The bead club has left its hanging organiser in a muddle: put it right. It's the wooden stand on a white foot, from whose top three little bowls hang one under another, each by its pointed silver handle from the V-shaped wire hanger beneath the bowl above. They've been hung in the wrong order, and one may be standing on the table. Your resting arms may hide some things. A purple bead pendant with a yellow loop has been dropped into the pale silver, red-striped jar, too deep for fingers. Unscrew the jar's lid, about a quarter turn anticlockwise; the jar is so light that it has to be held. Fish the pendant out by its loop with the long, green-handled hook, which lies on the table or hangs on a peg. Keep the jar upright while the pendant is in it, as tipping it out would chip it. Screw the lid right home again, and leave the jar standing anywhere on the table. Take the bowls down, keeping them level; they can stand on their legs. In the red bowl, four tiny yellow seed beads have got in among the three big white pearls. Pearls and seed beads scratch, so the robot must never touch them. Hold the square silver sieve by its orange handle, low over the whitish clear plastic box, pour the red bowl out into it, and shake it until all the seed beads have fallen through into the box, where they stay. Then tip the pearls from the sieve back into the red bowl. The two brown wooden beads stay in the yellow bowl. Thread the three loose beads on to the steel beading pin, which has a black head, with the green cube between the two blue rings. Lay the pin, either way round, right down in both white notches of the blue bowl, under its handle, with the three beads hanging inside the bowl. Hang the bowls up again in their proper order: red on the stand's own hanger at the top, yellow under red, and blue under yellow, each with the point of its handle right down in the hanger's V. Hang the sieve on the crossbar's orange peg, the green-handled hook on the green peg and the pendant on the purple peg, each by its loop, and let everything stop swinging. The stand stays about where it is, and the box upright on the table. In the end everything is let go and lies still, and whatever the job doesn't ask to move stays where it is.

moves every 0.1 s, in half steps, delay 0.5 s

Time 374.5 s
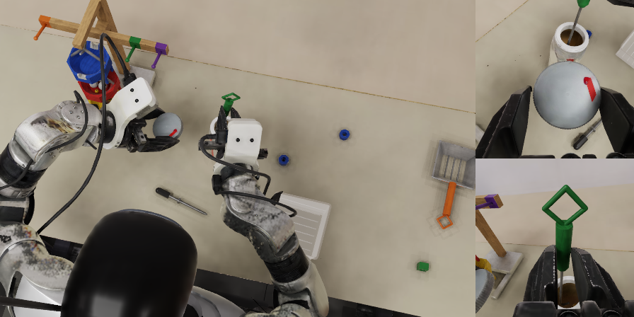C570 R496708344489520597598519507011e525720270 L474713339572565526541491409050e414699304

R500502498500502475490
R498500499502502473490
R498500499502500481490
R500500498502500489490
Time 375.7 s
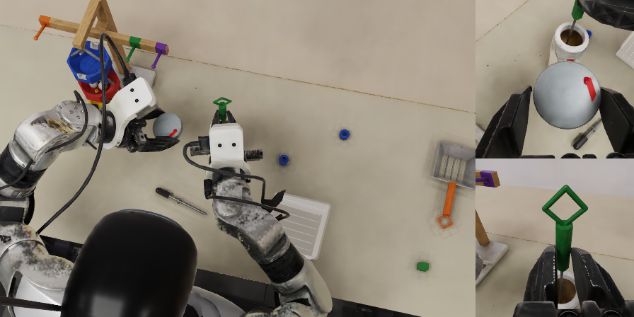C570 R494708344493518598600499507011e526719273 L474713339572565526541491409050e414699304

R501434496496488501490
R501436496494488501490
R501438498494490499490
R501438498494488499490
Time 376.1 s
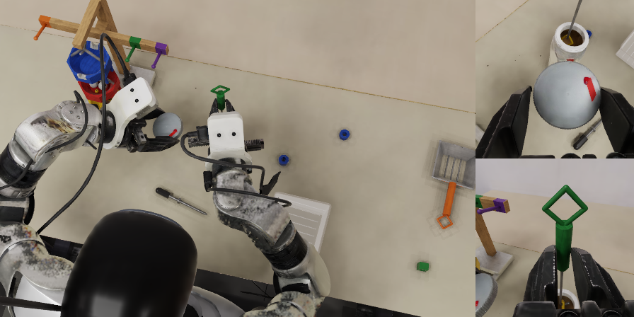C570 R494695344489517598599498512011e525713281 L474713339572565526541491409050e414699304

R501464498496492499490
R503490497496496501490
R502504500
hold
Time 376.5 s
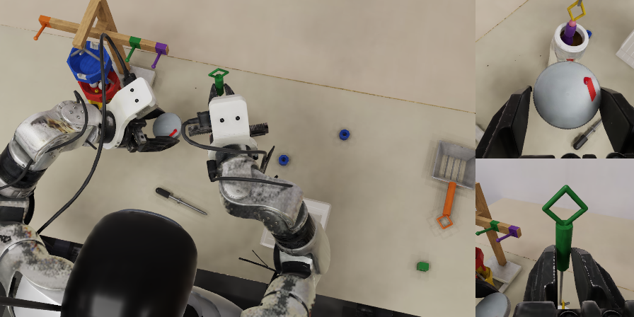C570 R494681344482517597598498518011e525705288 L474713339572565526541491409050e414699304

hold
hold
R492500502498498500490 L490504500
R482498502498496500490 L479506499502500500490
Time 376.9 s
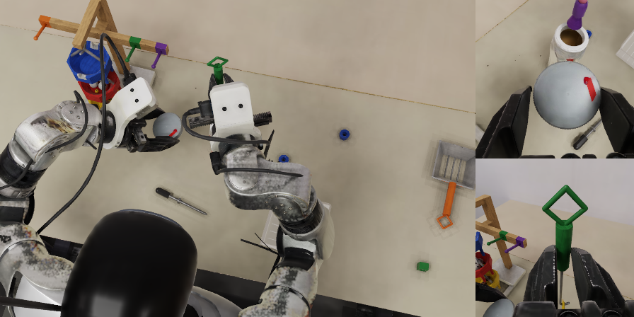C570 R494678344480518596598498520011e525701291 L474713339572565526541491409050e414699303

R460498505498490500490 L450512496504500501490
R442500508500486500490 L427512495507500503490
R429512511500482500490 L402510495511500504490
R425524514501480498490e482506502 L394508494513504501490
R429542513501476498490e494518491 L398504495515504501490
R433558512501474498490 L406496504516504500490
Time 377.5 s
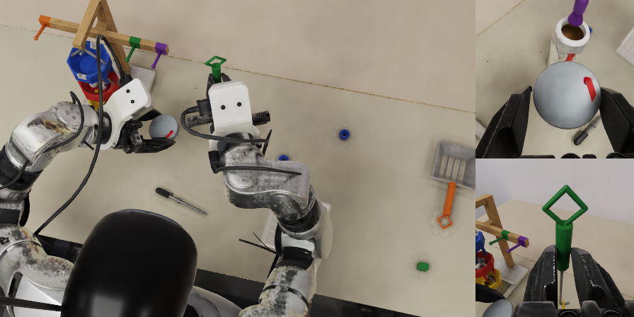C570 R491678344478520595597499523011e524701292 L470715338571566525541490409050e410698300

R438566509502476500490 L432492508516502500490
R439566504504476501490 L451492510513500501490
R449566502506478501490 L475490506509500502490
R457564502506480501490 L486496503
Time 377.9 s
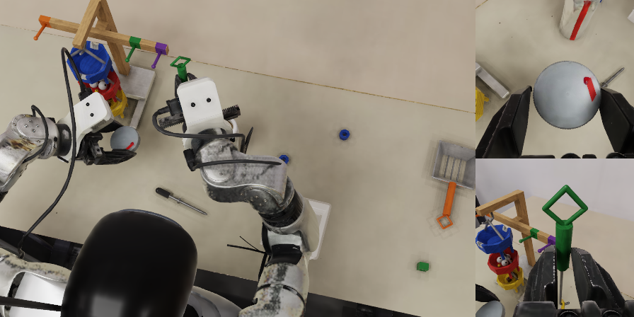C570 R478683345464520591593499537011e520702292 L451720336569568525541492409050e400695288

R470554503506486501490 L492498502
R478546501506490501490 L494500501
R490528500506496501490 L494500501
R496516501506498501490 L494500501
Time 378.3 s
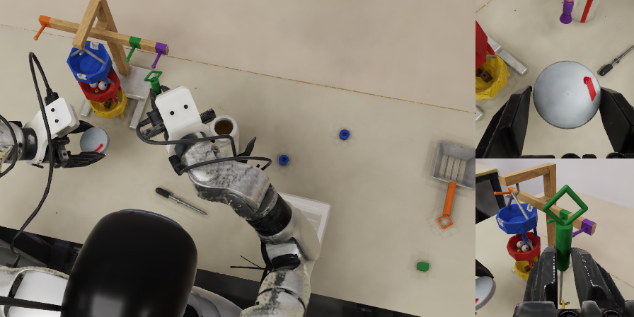C570 R468696346451522584586500550011e521708288 L442720336570566529540497409050e397694281

L494500501
R500496502
R500492502
R500492502
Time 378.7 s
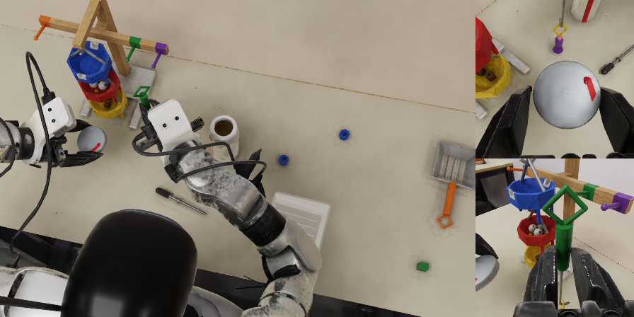C570 R464706346445521581583500556011e521712285 L442719336570566529540498408050e397694281

R500494500
R500496500
hold
hold
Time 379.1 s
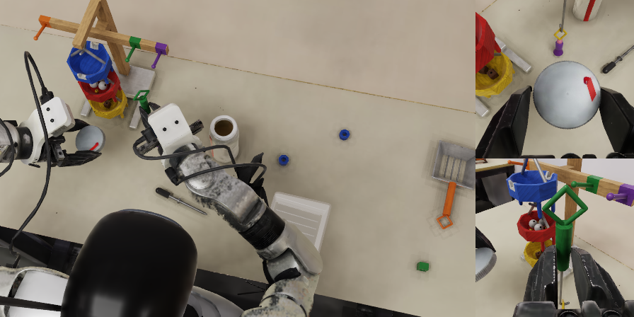C570 R463707346445520581583499556011e522713284 L441719337569566530541498409050e396693281

hold
hold
R500506500
R500512500
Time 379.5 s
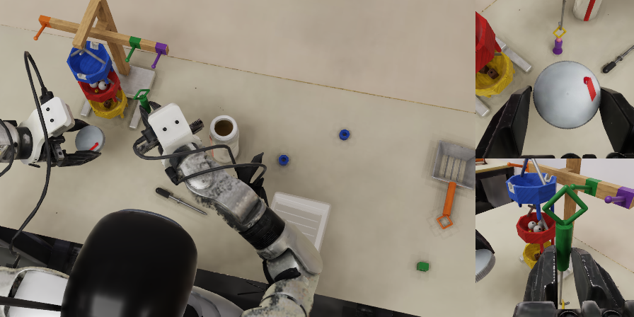C570 R463707346445519581583499556011e522713284 L441719337569566530541498409050e396693281

R500516500
R500520502
R500520502
R500520502
R500514500
R498508500
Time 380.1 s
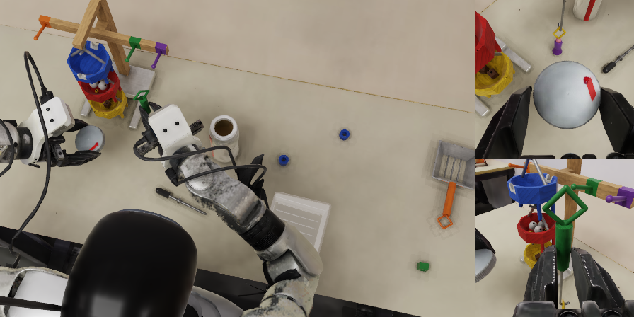C570 R463708346445519581583499556011e522713283 L441719337569566530541498409050e396693281

R488506493
R478506485
R470504478
R467504475
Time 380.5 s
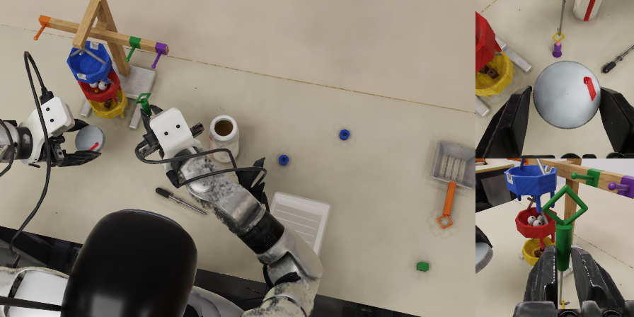C570 R463711346445518581583499556011e521714282 L441719337569566530541498409050e396693281

R477504483
R489504490
R497504497
R497504497
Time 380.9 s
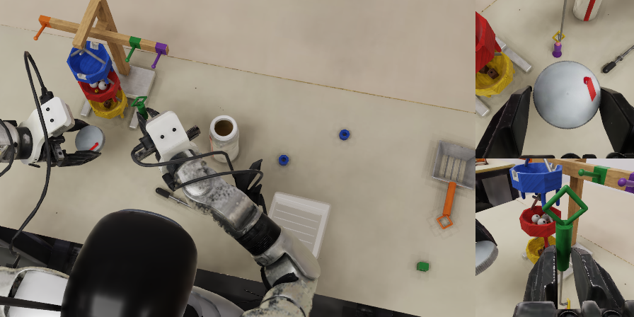C570 R460711344445518581583499557011e520715282 L441719337569566530541498409050e396693281

R498504499
R498504499
hold
hold
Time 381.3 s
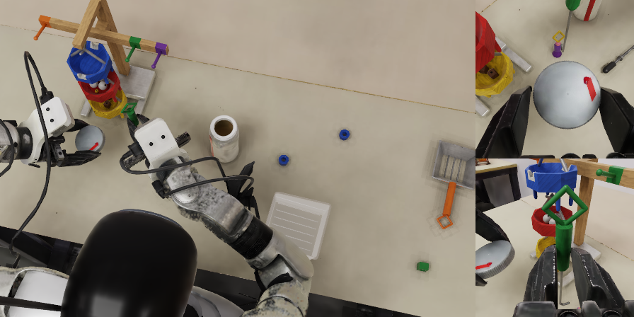C570 R458711343445518581582499557011e518716282 L441719337569566530541498409050e396693281

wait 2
R494476510500508498490
R488452519500514498490
R483478568498536500490
R488524612494554501490
R498538595496544499490
R512524551499524496490
R516506515501508498490
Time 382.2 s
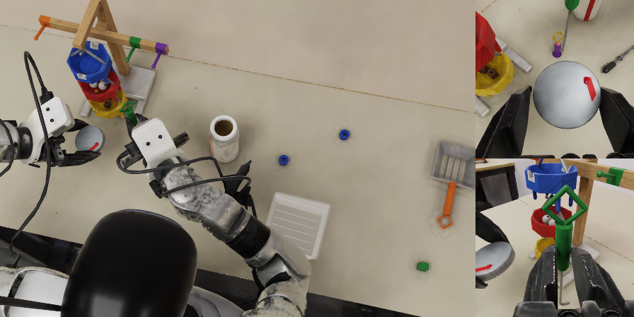C570 R456707344448518583584497553011e514714283 L441719337569566530541498409050e396693281

R503494503
R501494504
R500494502
R500494502
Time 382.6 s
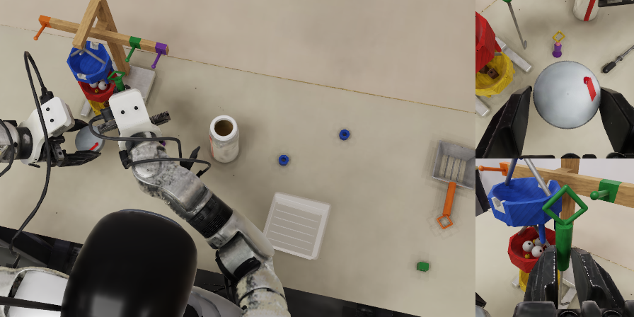C570 R454711357468522592594499533011e504711288 L441719337569566530541498409050e396693281

R498494500
R498496500
hold
hold
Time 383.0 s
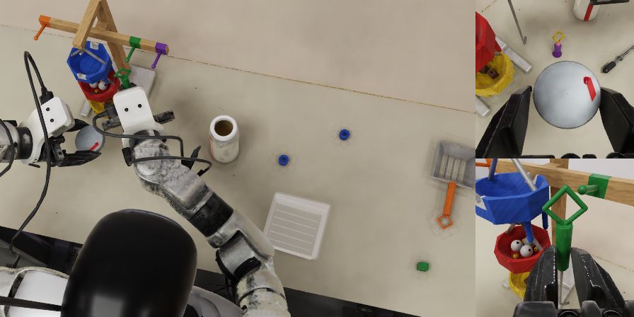C570 R455711358469521593595499532011e504711288 L441719337569566530541498409050e396693281

hold
hold
R502498508
R504496516
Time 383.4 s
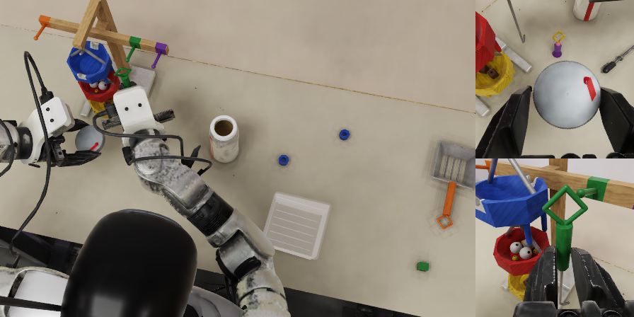C570 R455710358469521593595499532011e504711288 L441719337569566530541498409050e396693281

R508500523
R510504524
R508504525
R508504525
R508504525
R508504523
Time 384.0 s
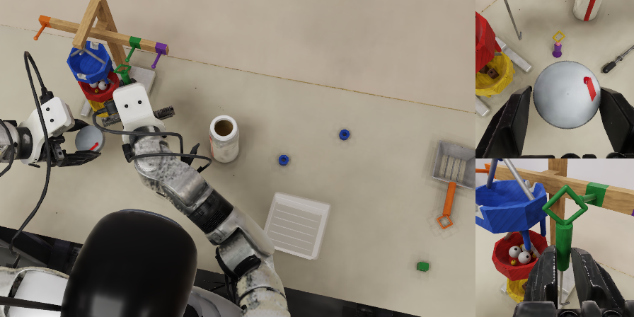C570 R455709360469520593595499532011e504710289 L441719337569566530541498409050e396693281

R506502515
R504502507
R504510507
R503518512
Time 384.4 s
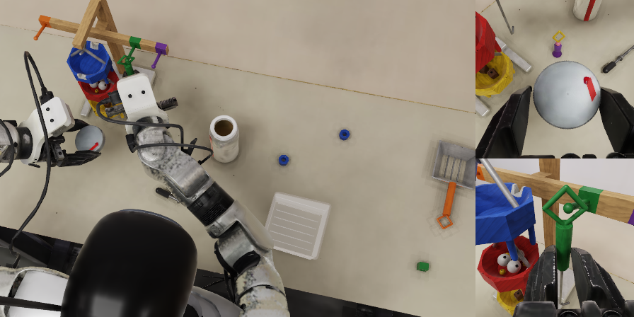C570 R456710364469520593595499532011e503708290 L441719337569566530541498409050e396693281

R502516510
R501510504
hold
hold
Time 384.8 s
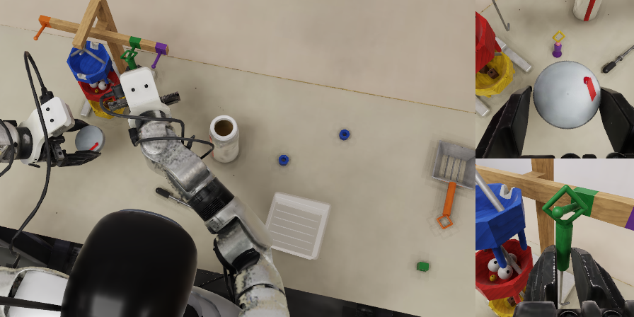C570 R457711366469521593595499532011e503707291 L441719337569566530541498409050e396693281

hold
R500502500500498500515
R500502500500498500515
R500502500500500500512
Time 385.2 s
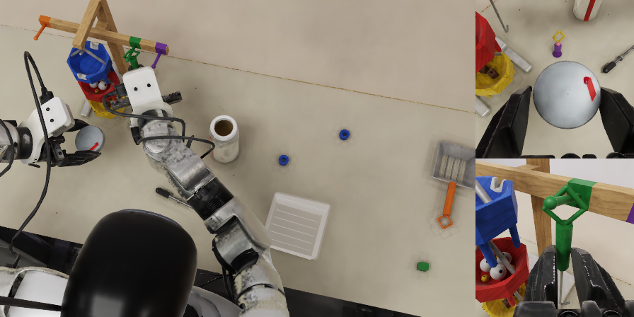C570 R457712367469520593595499532011e503707291 L441719337569566530541498409050e396693281

hold
hold
hold
hold
hold
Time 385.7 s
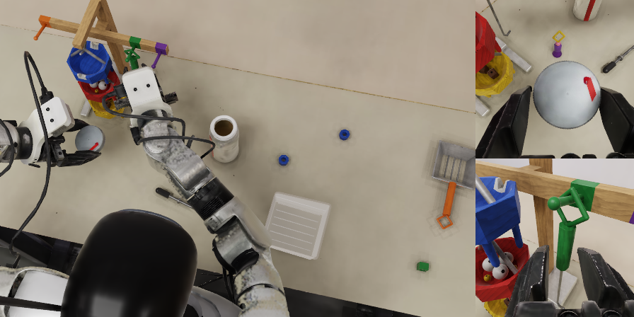C570 R457712367468520593594499533025e503707291 L441719337569566530541498409050e396693281

hold
R510496475
R519490448
R529484423
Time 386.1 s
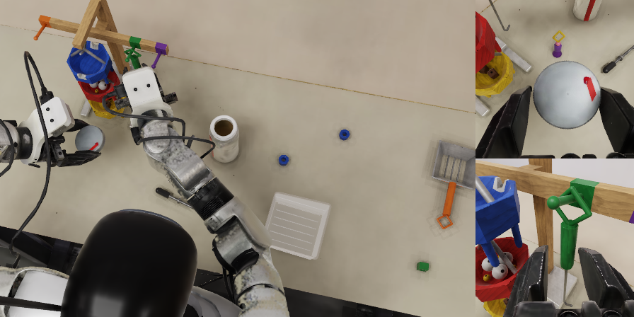C570 R457712367468520593594499533025e503707291 L441719337569566530541498409050e396693281

R533482412
R560488406502498501513 L542498504503494503490
R579494401504498501513 L584496509504488507490
R593496400504496501534 L621496500493490506490
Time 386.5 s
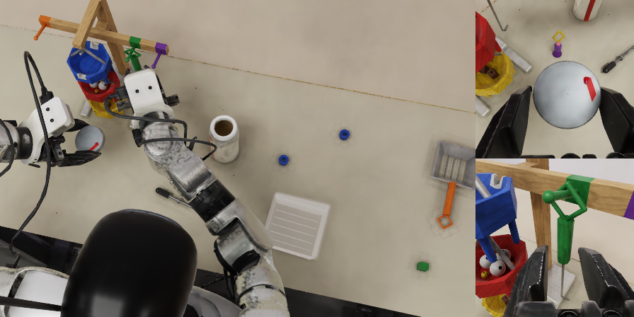C570 R461713362471520593595498530025e507711288 L441719337569566530541498409050e397693281

R594496402505492503528 L623508489481492505490
R595512414505488505522 L620522484472508511490
R593530424506486507508 L617530480470524520490
R579560463506484507500e543490387 L612538494479532534490
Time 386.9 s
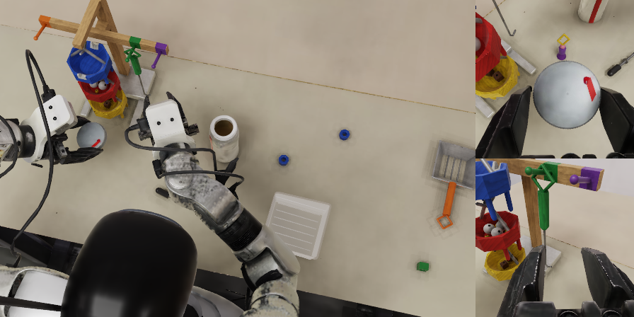C570 R472713349472520594596497529036e518716279 L447717340567565536544504410050e399694286

R565580497508484506500 L610546505492534543490
R543558515507490503500 L565542507498522535490e571460547
R527530508 L521532503499510521490e529478518
R508504500 L498518500497502507490
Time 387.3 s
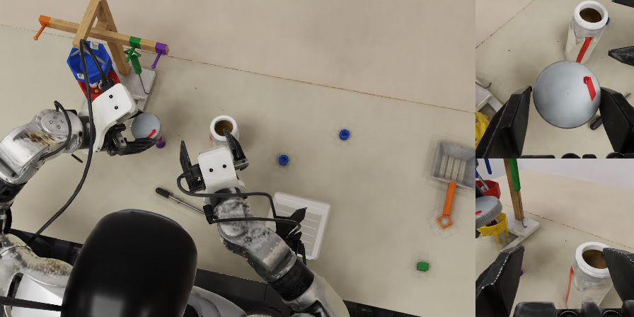C570 R492721332467521592594498534069e533719259 L473714339567570526538497408050e414695303

R506504499 L507502496
R506504499 L506498499
R504504499 L505496497
L506496499
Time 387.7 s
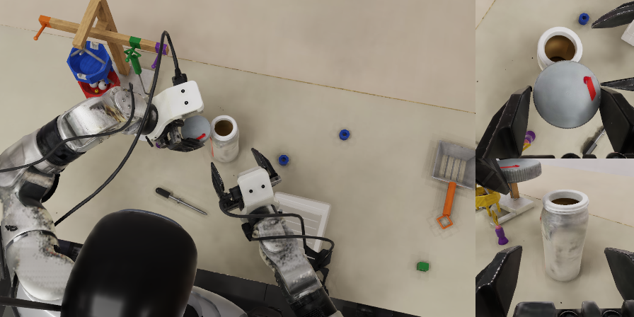C570 R498729333461517590592499540069e536718250 L483720341556581518528501404050e425691312

L506496499
L504496499
hold
hold
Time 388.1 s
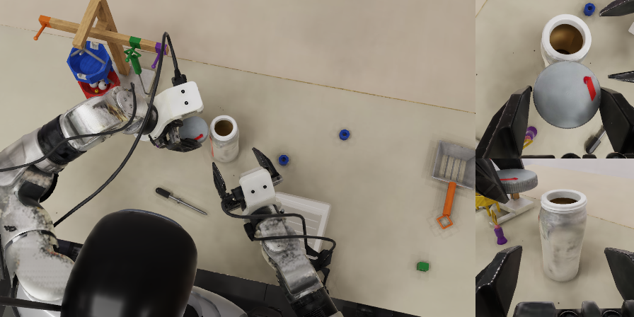C570 R499729333461517591592499540069e536718250 L484720341556581517527501404050e425690312

hold
hold
R494506520
R487512540
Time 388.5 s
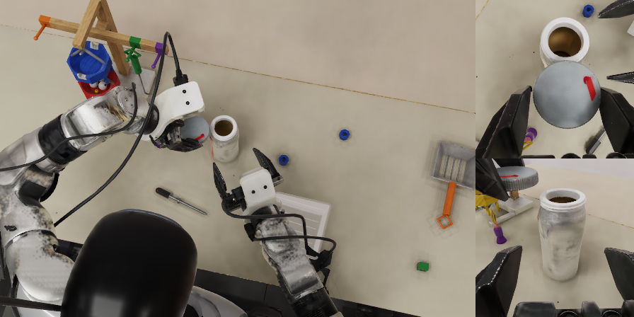C570 R499729333461518591592499539069e536719251 L484720341557581517527501404050e425690312

R478516553
R475518551
R479516542
R484512535
R490506519
R494500510
R495496503
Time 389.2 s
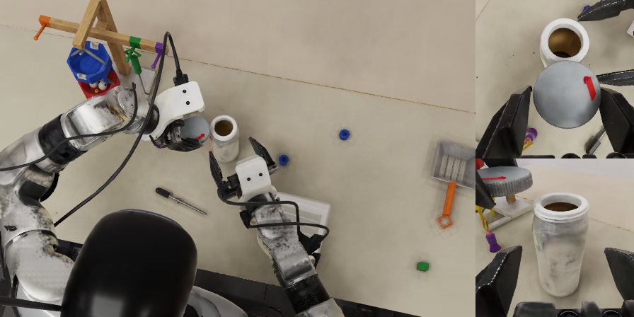C570 R496731341462517591592499539069e533720257 L484720341557581517527501404050e425690312

R495494503
R495494503
R495492503
R494494501
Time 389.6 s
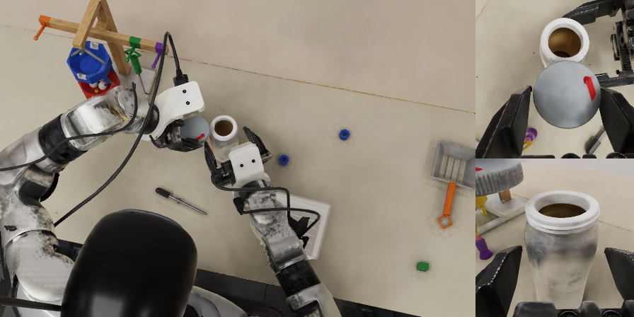C570 R495733344462519591592499539069e531721261 L484720341556581517527501404050e425690312

R496496501
hold
hold
hold
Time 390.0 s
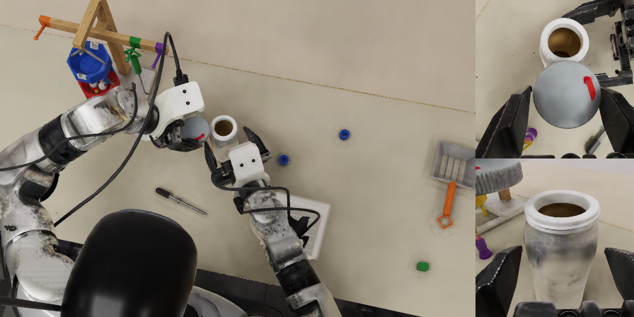C570 R494733345462518591592499539069e531721261 L484720341556581517527501404050e425690312

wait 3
R500500500500500500460
R500500500500500500460
R500502500500500500460
R500500500500500500460
R500500500500500500460
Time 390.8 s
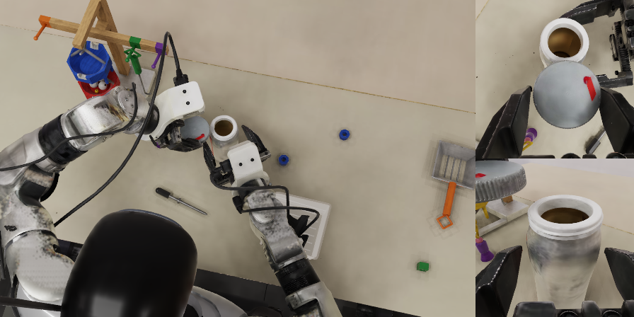C570 R494732345461518591592499539063e531721261 L484720341556581517527501404050e425690312

R502502500500500500460
hold
hold
hold
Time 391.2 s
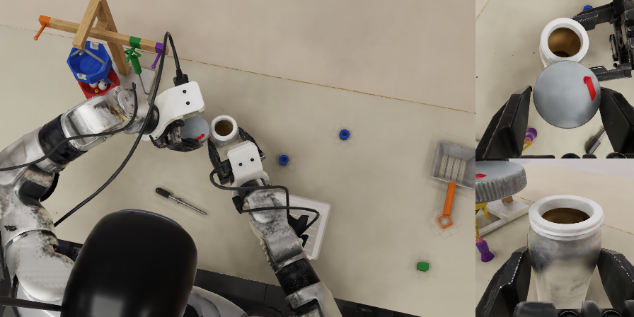C570 R494732345461518590592499540050e531721261 L484720341556581517527501404050e425690313

hold
L522500507
L544500512
L556506520
L552510527
L536518522
L516524517
L501526512
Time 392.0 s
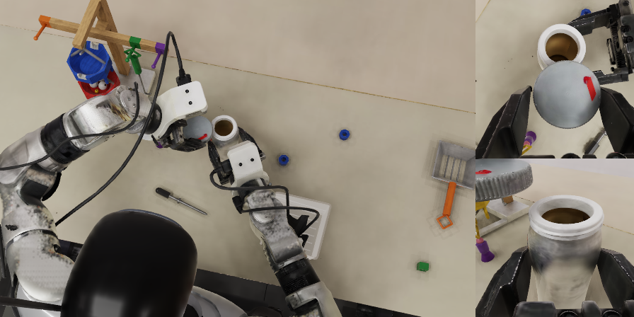C570 R494732345461517590592499540050e531721261 L489719340558580514524500403050e428690313

L499524506
L497524505
L496524501
L496518501
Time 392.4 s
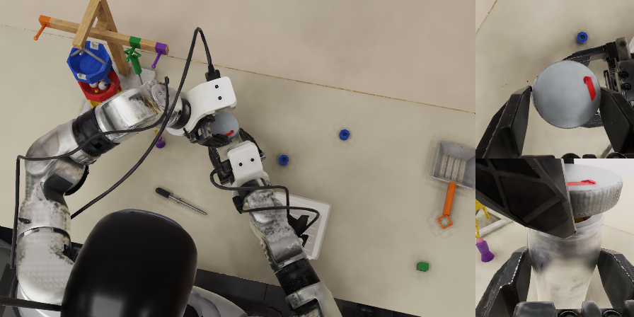C570 R494732345461517590592499540050e531721261 L497721343558580515525500403050e436690315

L496518499e494498499
L493520497
L492520494495498503490
L493520496
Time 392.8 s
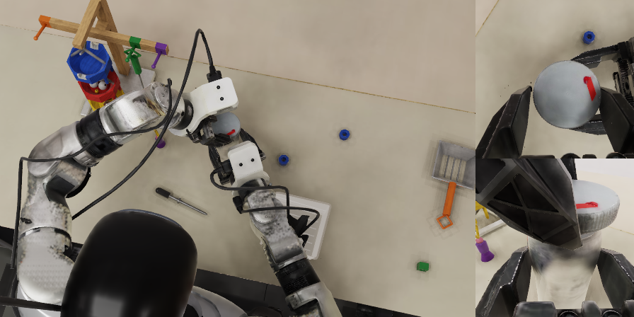C570 R494732345461517590592499540050e531721261 L497722344558580517526501403050e436691315

L490520494495498505490
L490520494495500505490
L490520494495500505490
L490514494495500505490
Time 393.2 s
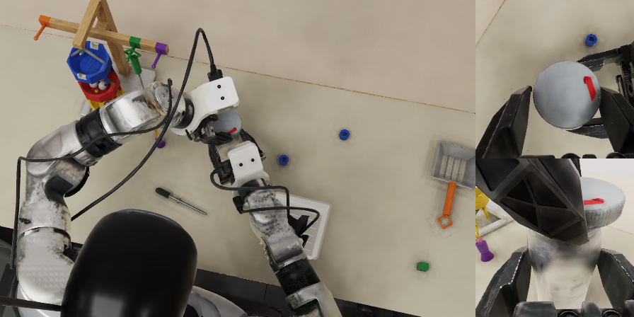C570 R494732345461517590592499540050e531721261 L497722345559579518526503403050e436690315

L491508496495498505490
L491502496495498505490
L491494496
L496494499
